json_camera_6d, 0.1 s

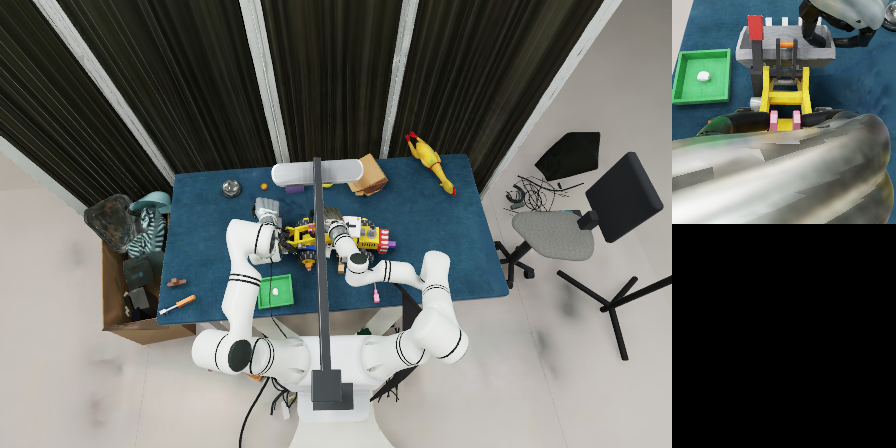R -84 14 1340, -71 37 60, -8 -89 45, 24, tips -6 92 120, -20 114 148, -18 82 83, -33 77 73, -53 77 67. L -239 -6 1426, -4 45 89, -8 -89 45, 4, tips -6 99 127, 14 104 154, 19 77 104, 39 77 99, 54 76 80. Camera 1356, 0 -45 -89
{"right": {"position": [-0.084, 0.014, 1.340], "rotation": [-0.697, -0.276, -0.662, -0.079, -0.888, 0.453], "gripper": 0.024, "thumb": [-0.006, 0.092, 0.120], "index": [-0.020, 0.114, 0.148], "middle": [-0.018, 0.082, 0.083], "ring": [-0.033, 0.077, 0.073], "little": [-0.053, 0.077, 0.067]}, "left": {"position": [-0.239, -0.006, 1.426], "rotation": [-0.996, 0.054, -0.074, -0.081, -0.889, 0.451], "gripper": 0.004, "thumb": [-0.006, 0.099, 0.127], "index": [0.014, 0.104, 0.154], "middle": [0.019, 0.077, 0.104], "ring": [0.039, 0.077, 0.099], "little": [0.054, 0.076, 0.080]}}

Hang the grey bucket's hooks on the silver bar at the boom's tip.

{"right": {"position": [-0.084, 0.014, 1.340], "rotation": [-0.696, -0.275, -0.663, -0.080, -0.888, 0.453], "gripper": 0.000, "thumb": [-0.006, 0.091, 0.121], "index": [-0.020, 0.113, 0.147], "middle": [-0.018, 0.082, 0.083], "ring": [-0.033, 0.077, 0.073], "little": [-0.053, 0.077, 0.067]}, "left": {"position": [-0.238, -0.005, 1.428], "rotation": [-0.997, 0.049, -0.063, -0.073, -0.886, 0.458], "gripper": 0.000, "thumb": [-0.006, 0.099, 0.127], "index": [0.014, 0.104, 0.154], "middle": [0.019, 0.077, 0.104], "ring": [0.039, 0.077, 0.099], "little": [0.054, 0.076, 0.080]}}
